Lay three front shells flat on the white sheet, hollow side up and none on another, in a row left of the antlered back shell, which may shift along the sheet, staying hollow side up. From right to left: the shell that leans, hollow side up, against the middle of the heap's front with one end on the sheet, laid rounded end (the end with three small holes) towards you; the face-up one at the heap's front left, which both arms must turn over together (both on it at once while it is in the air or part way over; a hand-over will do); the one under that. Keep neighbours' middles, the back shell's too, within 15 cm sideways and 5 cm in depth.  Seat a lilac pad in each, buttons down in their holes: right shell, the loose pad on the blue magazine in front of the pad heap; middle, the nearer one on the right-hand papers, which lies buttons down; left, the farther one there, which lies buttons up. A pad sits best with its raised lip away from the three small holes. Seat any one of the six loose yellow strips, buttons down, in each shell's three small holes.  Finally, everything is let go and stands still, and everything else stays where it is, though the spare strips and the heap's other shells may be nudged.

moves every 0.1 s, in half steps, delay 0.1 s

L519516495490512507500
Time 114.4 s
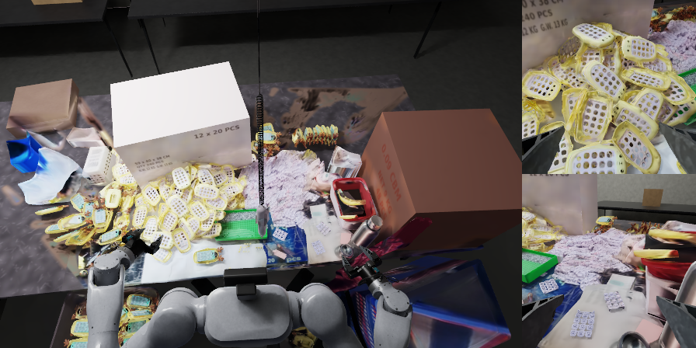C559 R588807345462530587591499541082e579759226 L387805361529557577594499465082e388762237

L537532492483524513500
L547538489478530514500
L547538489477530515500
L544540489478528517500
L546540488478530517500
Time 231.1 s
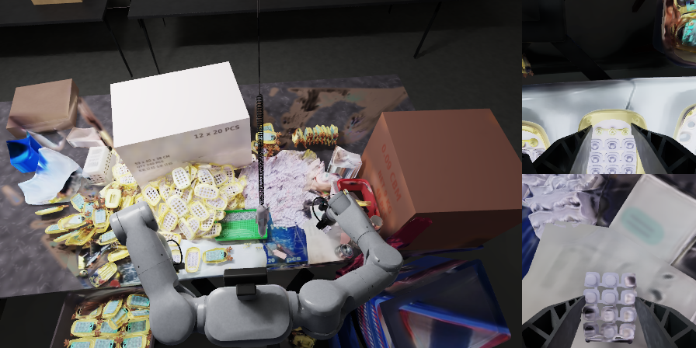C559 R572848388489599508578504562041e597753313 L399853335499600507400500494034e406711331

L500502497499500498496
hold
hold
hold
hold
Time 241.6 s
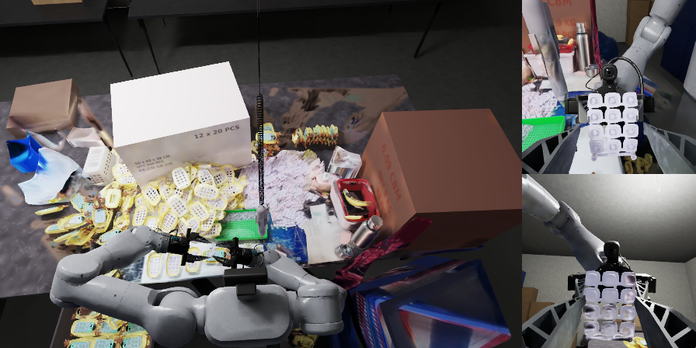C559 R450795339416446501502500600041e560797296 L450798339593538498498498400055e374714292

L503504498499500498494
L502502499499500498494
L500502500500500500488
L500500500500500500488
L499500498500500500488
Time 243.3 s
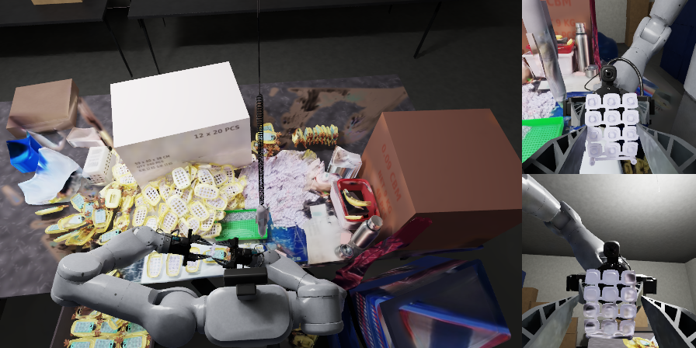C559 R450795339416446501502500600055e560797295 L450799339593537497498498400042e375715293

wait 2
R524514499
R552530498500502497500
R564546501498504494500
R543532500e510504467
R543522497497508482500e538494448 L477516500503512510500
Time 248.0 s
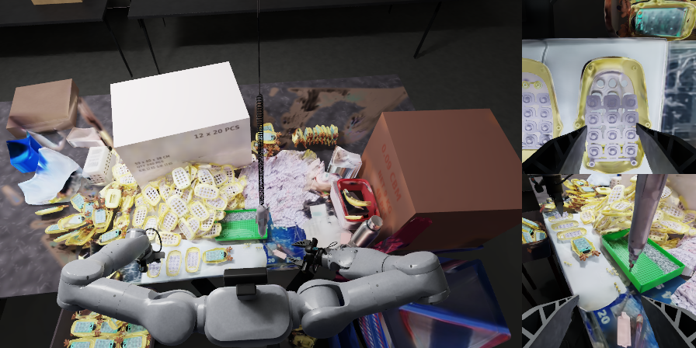C559 R526810344420550534539500592055e605711294 L378849343500600500400500492042e373725292

hold
hold
hold
L499508498
L499512498
L499514498
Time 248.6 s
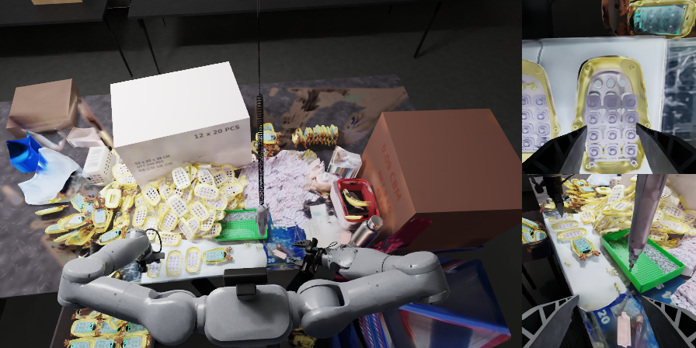C559 R526810344420550534539500592055e605711294 L377850343500600500400500493042e373725293

L501510502
L503510500
L501510502
L500510500
L500506500
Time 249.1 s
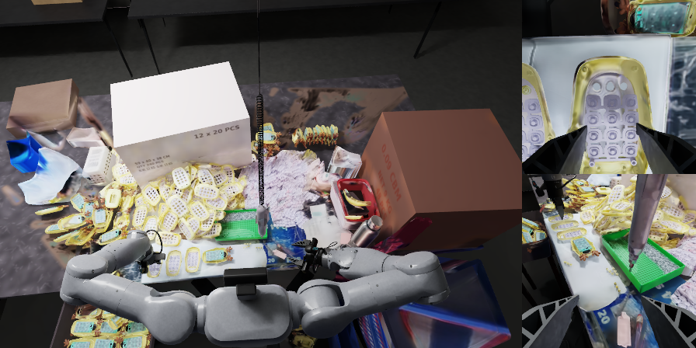C559 R526810344420550534539500592055e605711294 L377853342499600500400499493042e374725296

Le504494509
Le503492508
hold
hold
hold
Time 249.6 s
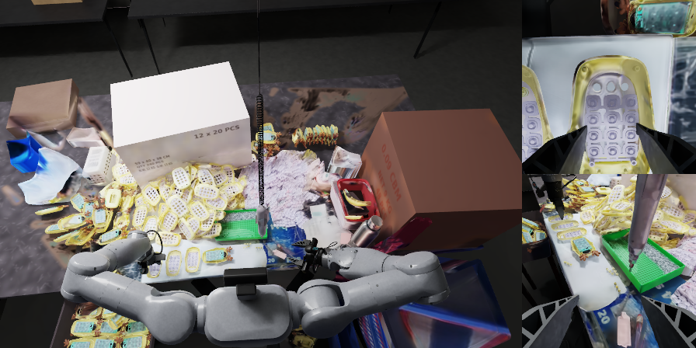C559 R526810344420550534539500592055e605711294 L377854342500600499400499493042e374725297

L501498502501498502514
L501498502501498502506
hold
hold
hold
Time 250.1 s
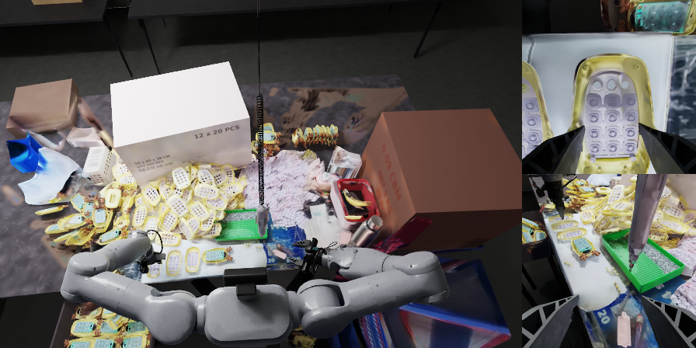C559 R526810344420550534539500592055e605711294 L377854343499600500400499493047e374725296

L502478499
L500454500
L499464506
L500486507
hold
hold
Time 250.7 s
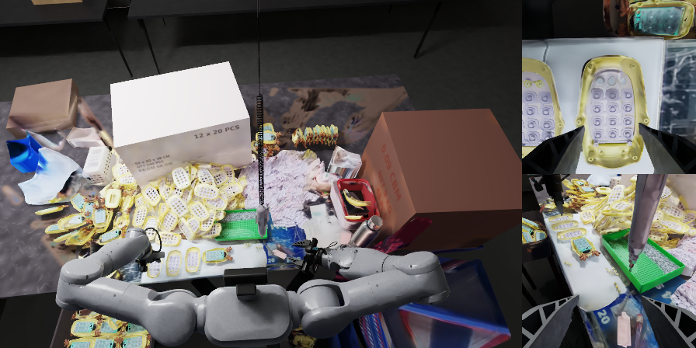C559 R526810344420550534539500592055e605711294 L378848343499600500400499493047e373723292

hold
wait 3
L528490497500496500495
L556482495500490500495
L569478498500488497500
L568482501503488498500
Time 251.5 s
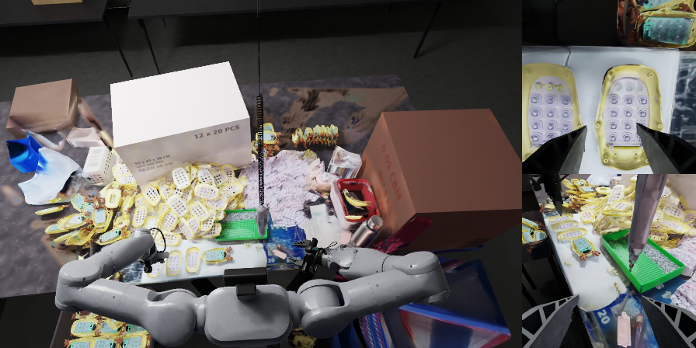C559 R526810344420550534539500592055e605711294 L384846341498600499401498487043e373723291

L573486500502488499500
L570490497500490497500
L569494498502492499500
L571496494500488500500
L572498492500490500500
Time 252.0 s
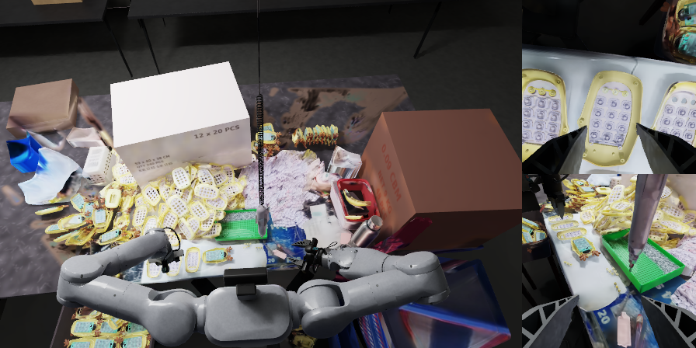C559 R526810344420550534539500592055e605711294 L401843341499600501403500475043e374721294

L571500494500490500500
L574500491499488498500
L571500494499490498500
L571502494500490500500
L574502494500490500500
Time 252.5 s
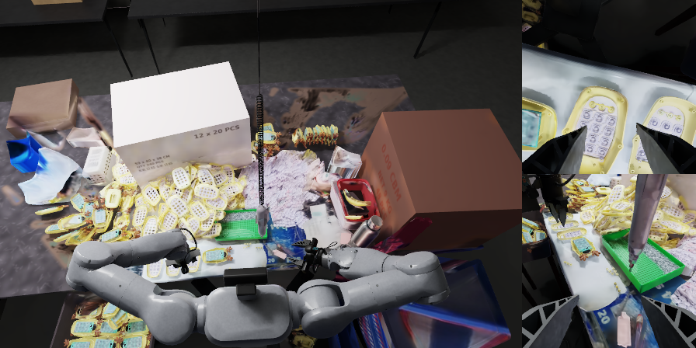C559 R526810344420550534539500592055e605711294 L419843339500600501407500464043e378721305

L572500492499492498500e538496559
L571500494500490500500e545494562
L571502494500490500500
L570504492499492498500
L570506492500490500500e553504555
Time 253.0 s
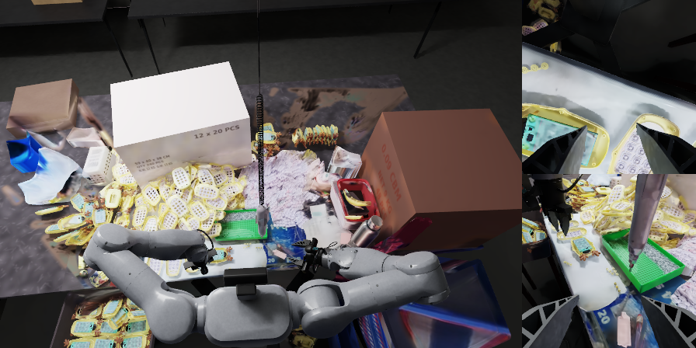C559 R526810344420550534539500592055e605711294 L436843338500600500412500453043e387721318

L572506492500488500500e562502561
L566506495500492500500
L542506498
L534508499500496500500e540496530
L533510500500494500500e548492534
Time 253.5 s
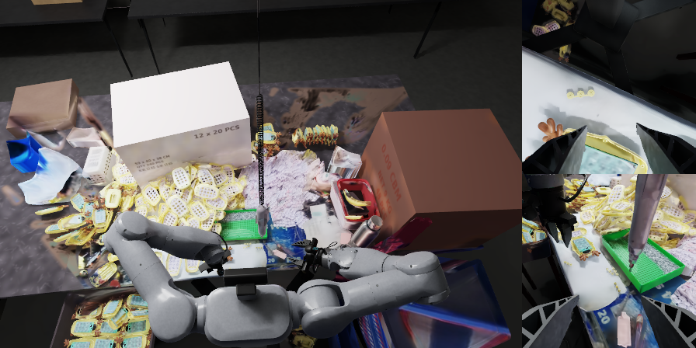C559 R526810344420550534539500592055e605711294 L451844336500600500416500446043e398723329

L530508503501498502500
L522506503501496502500
L523506500
L517506499500498500500e537488519
L514504499e542480518
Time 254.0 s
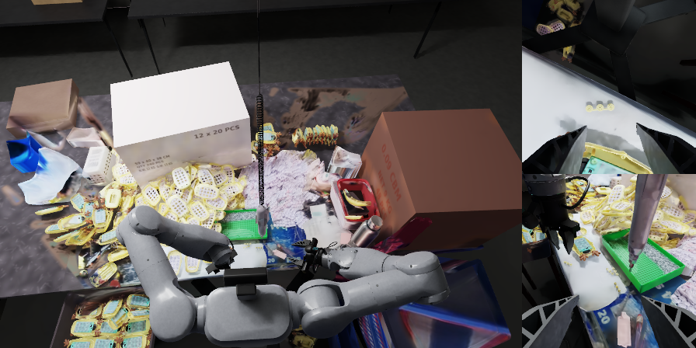C559 R526810344420550534539500592055e605711294 L457846335500600499418500442043e406723334

L509502506503500500500
L511504504503496500500
L512504503e530492513
L513504500e535486513
L504502505
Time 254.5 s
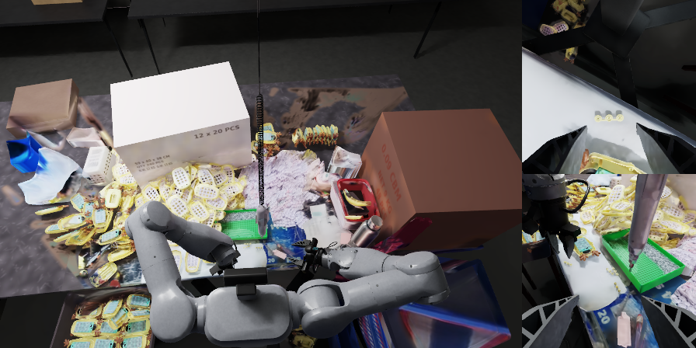C559 R526810344420550534539500592055e605711294 L460847335500600500420500440043e412721337

hold
hold
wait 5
L500520497
L502540496500498500500
L500532493
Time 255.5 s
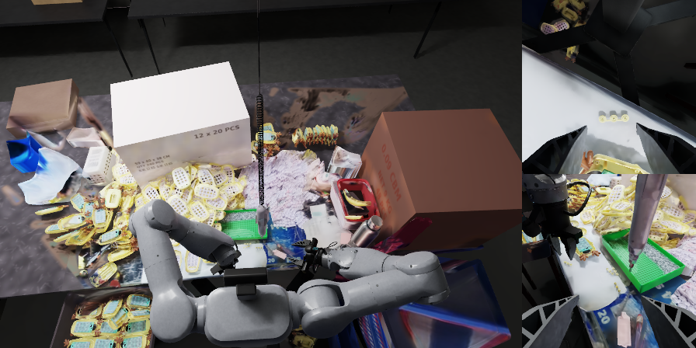C559 R526810344420550534539500592055e605711294 L461849336500600501420501441043e415721338

L499522496e531500511
L499520498e537494512
L496512501501502502494
L497504500500500500494
L499502498498500501488
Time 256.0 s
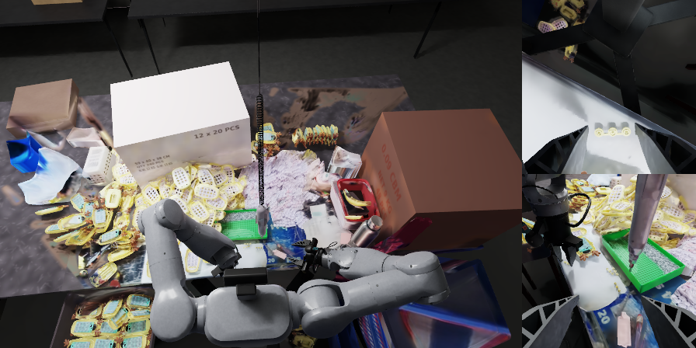C559 R526810344420550534539500592055e605711294 L461854335500600501420500440039e420723340

L499502498498500501488
L500500497500500500490
L500500497500500500492
L500500497500500500494
L500500500500500500494
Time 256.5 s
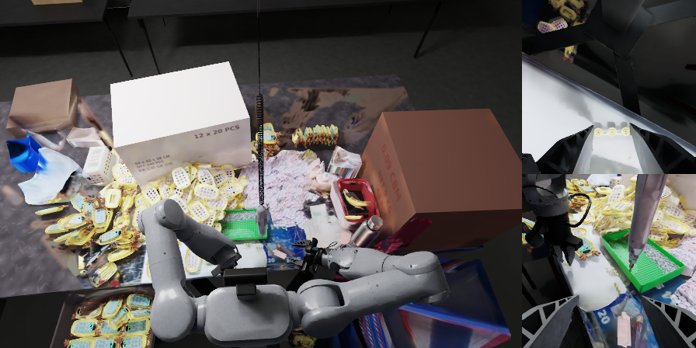C559 R526810344420550534539500592055e605711294 L461854335500600500420500440031e420723340

L500470500500500500504
L500440500
L504454505
L504484505e506478498
Le508490501
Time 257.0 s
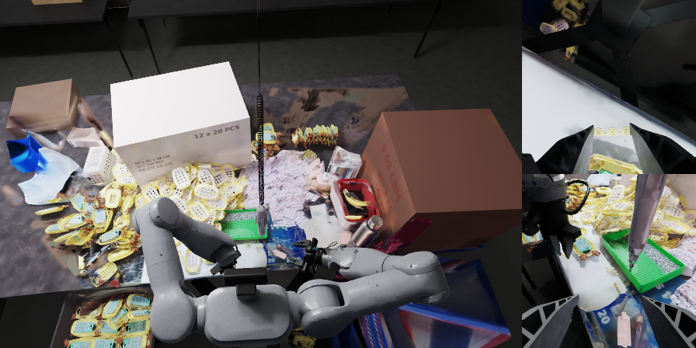C559 R526810344420550534539500592055e605711294 L461847335500600500420500440031e419717339

hold
hold
hold
L480494500500484500500
L462488499500468500500
L453488501500460500500
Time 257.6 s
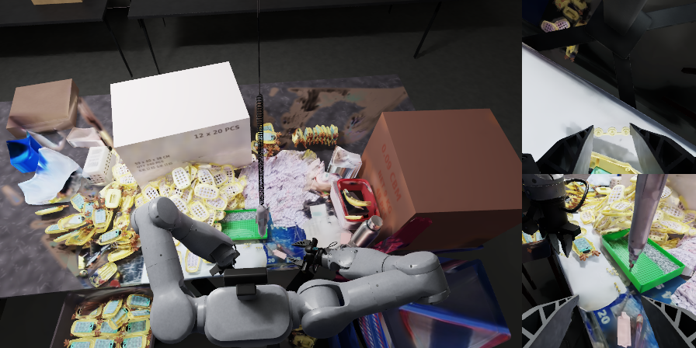C559 R526810344420550534539500592055e605711294 L458846335500600500425500434031e417716338

L454488500500460500500
L454490500500460500500e456488476
L454492500500460500500e459488473
L451492502501462502500
L454494500502462499500
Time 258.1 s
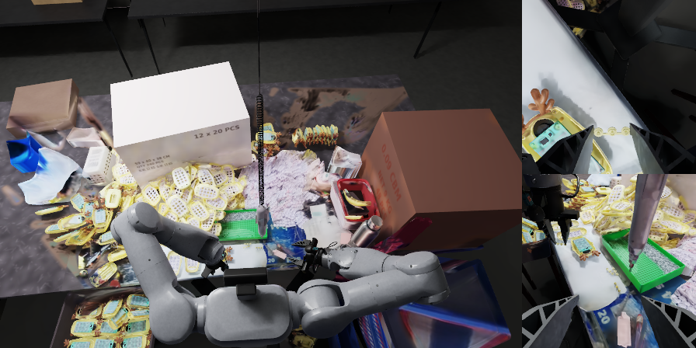C559 R526810344420550534539500592055e605711294 L447844334500600500453500412031e404714331

L454496500502460499500
L453498498500460500500
L454498500500460500500
L454498500500460500500
L453498501500460500500e462500461
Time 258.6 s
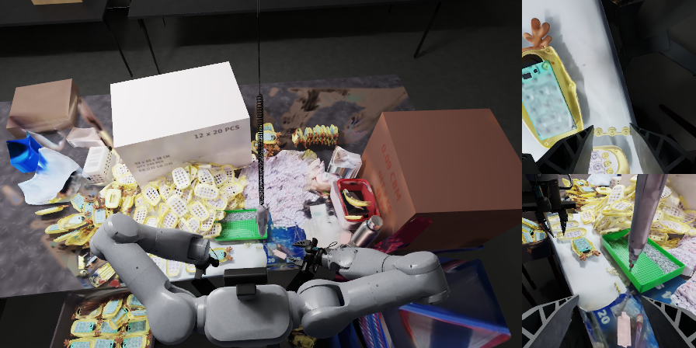C559 R526810344420550534539500592055e605711294 L436843334500600500486500401031e392715322

L451500502501460502500e464502460
L451500502501462502500
L453500501500460500500
L451500502501460502500
L451500502501460502500
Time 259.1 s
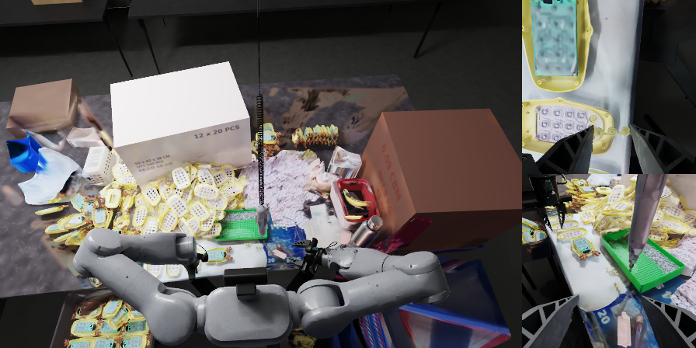C559 R526810344420550534539500592055e605711294 L424843333500600499521499402031e382717310

L453500501500460500500
L453500501502460499500
L453500501503460500500
L452500499501460502500e483504458
L453500501500460500500e486502463
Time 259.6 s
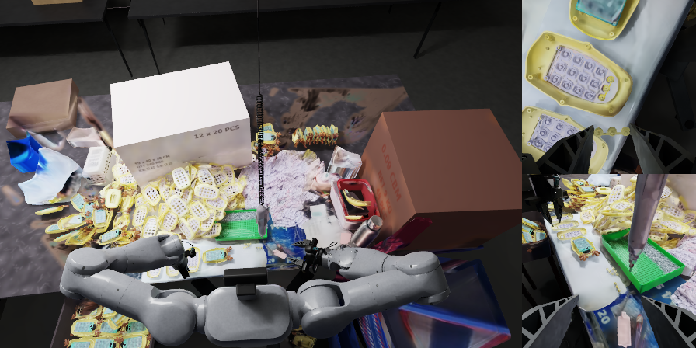C559 R526810344420550534539500592055e605711294 L413843333500600500554500416031e375720297

L450500503500460500500
L450500500501460502500
L450500500501460502500
L454502500500460500500e492508466
L453504501500460500500e495504474
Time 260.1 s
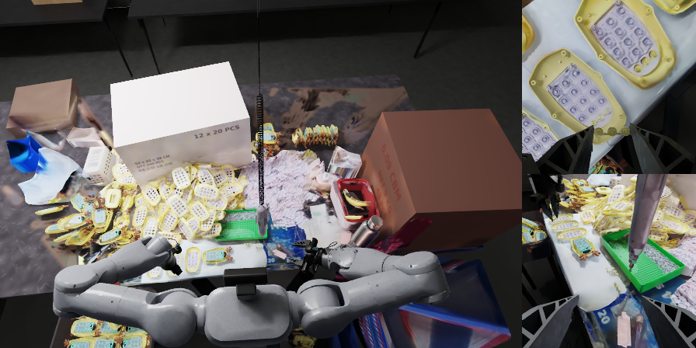C559 R526810344420550534539500592055e605711294 L401843332500600500580499440031e371724286

L451504502501462502500
L450504500501460502500
L453508501500460500500
L453510501500460500500e498500491
L454512500501464502500e501490504
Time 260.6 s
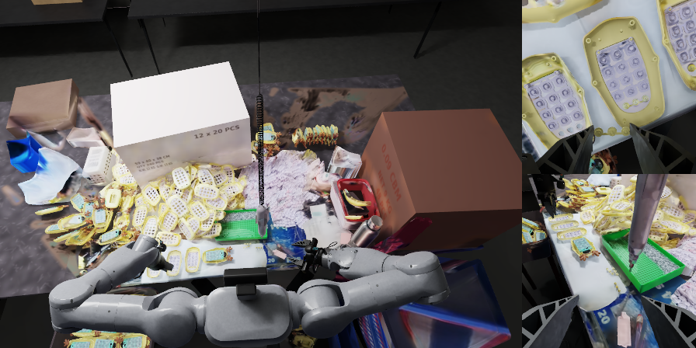C559 R526810344420550534539500592055e605711294 L390845332501600500596499472031e370728278

L459510499500472503500
L467510500500478500500
L480506500500486500500
L484506499500488500500e503484518
L486506501500488500500e504480522
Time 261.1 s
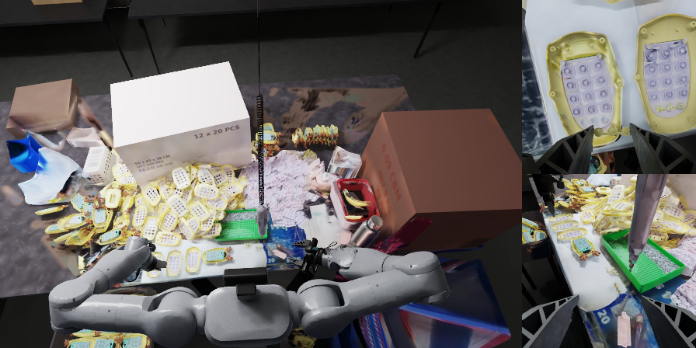C559 R526810344420550534539500592055e605711294 L383847332501600500600499493031e370727278

L479506496498490504500
L484506495498490501500
L487504500500490500500
L487504500500490500500e503492510
L487504500500490500500e503490513
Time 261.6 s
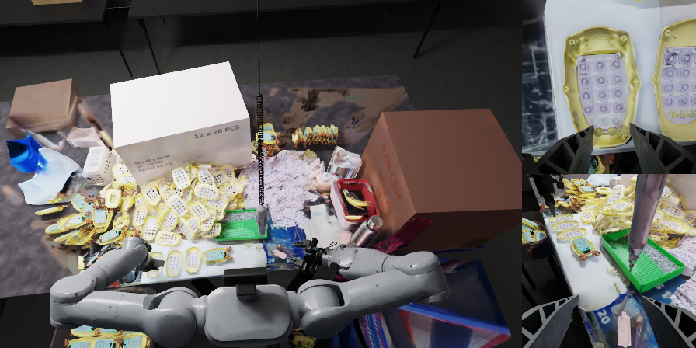C559 R526810344420550534539500592055e605711294 L380848332501600500600499503031e370725281

L488504497498494501500
L493502498
hold
hold
hold
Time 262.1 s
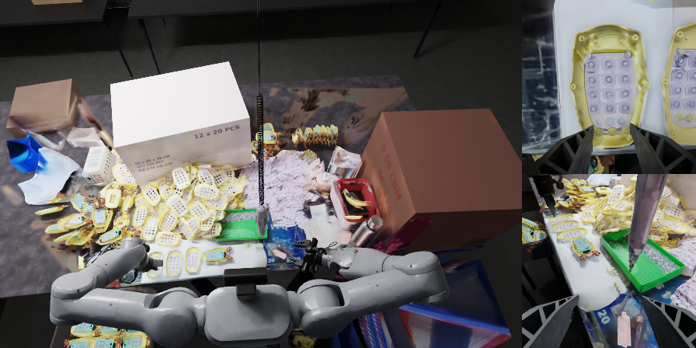C559 R526810344420550534539500592055e605711294 L378849332501600500600499506031e371724282

L498508501
L498514501
L498516497500498500500
L499514496
L500512497
L502512499
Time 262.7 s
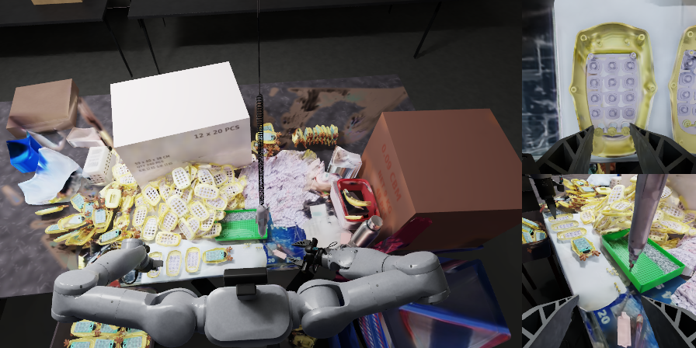C559 R526810344420550534539500592055e605711294 L378851332500600500600500507031e371725285

L500512500
L500508497
L500504497
hold
hold
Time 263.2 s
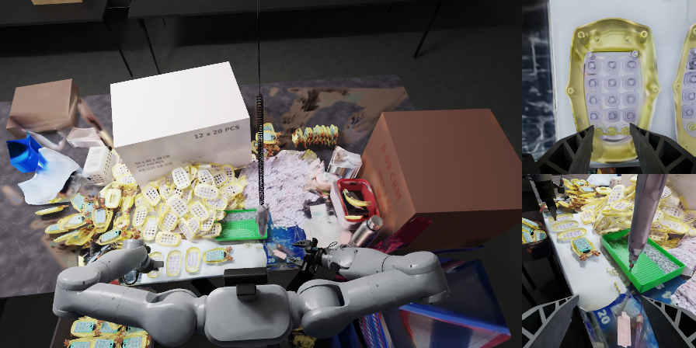C559 R526810344420550534539500592055e605711294 L378853332500600500600500507031e371725287

hold
hold
L500500500500500500514
hold
hold
L500502497500498500496
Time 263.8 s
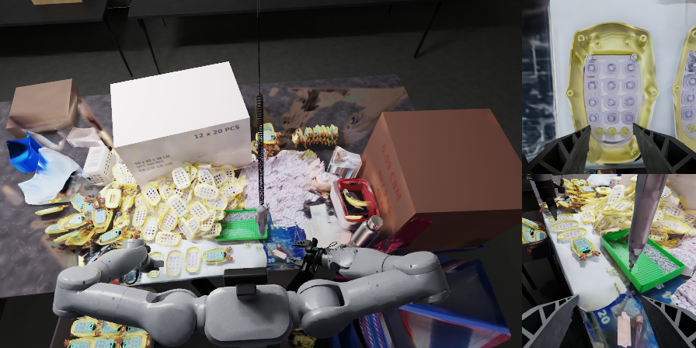C559 R526810344420550534539500592055e605711294 L378853332500600500600500507037e371725287

hold
hold
hold
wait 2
L500492500
L501484502
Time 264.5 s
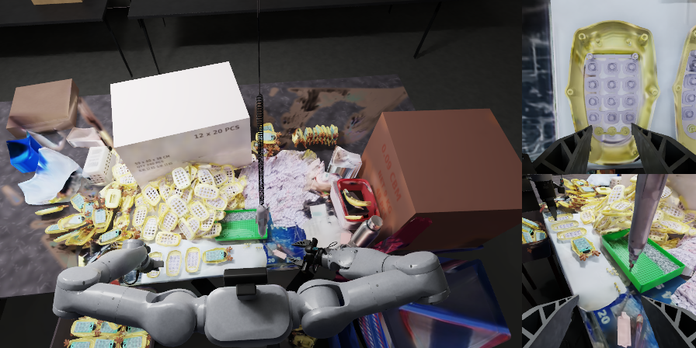C559 R526810344420550534539500592055e605711294 L378853332500600500600500508034e371725287

L502488506500500500494
L502494506500500500494
L500498503500502500488
L500498503500502500489
L500498503500500500493
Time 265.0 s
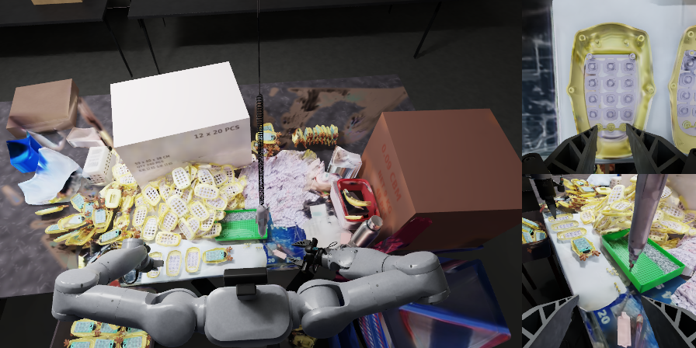C559 R526810344420550534539500592055e605711294 L378852332500600500600500507022e371725285

hold
hold
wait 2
L498504501
L500508500
L502510499
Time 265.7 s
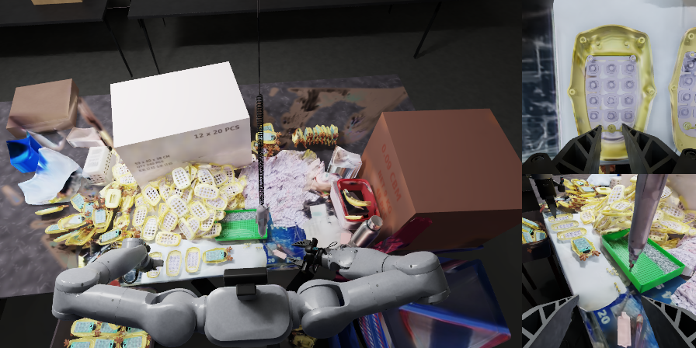C559 R526810344420550534539500592055e605711294 L378852332500600500600500507018e371725286

L502510499
L500506500
hold
hold
hold
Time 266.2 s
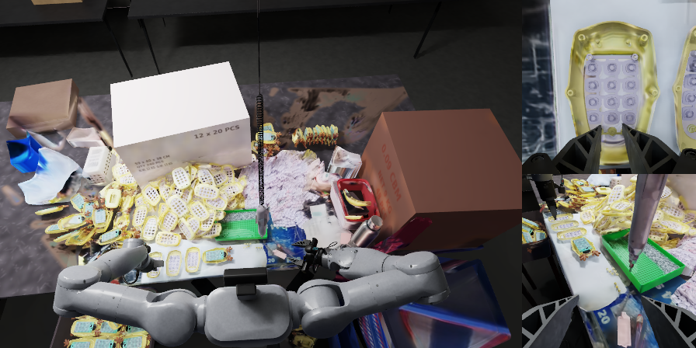C559 R526810344420550534539500592055e605711294 L378853332500600500600500507018e371724287

L500478500
L500454500
L504418505502500499540
L507394510504500499540
L500422510504500502540e520408513
L488466507502500503532e512456509
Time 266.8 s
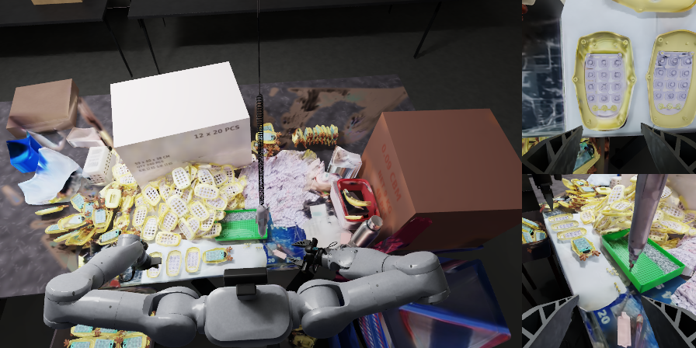C559 R526810344420550534539500592055e605711294 L379838332501600500600499508057e371717280

L501500494499500498519
L501502494498500501507
hold
hold
hold
